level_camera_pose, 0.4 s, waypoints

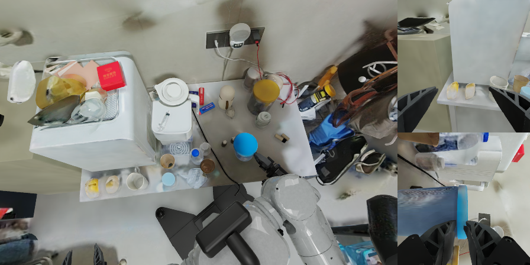R 250 853 223, -67 8 74, -10 -99 2, 16. L -386 775 -133, -25 25 93, 97 1 25, 79. Camera 1033, 0 94 35, 100 0 0
R563713306433508574490401502016 L403694217475525593597501525079

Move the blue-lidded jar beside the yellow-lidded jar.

R584707309434512575486401504000
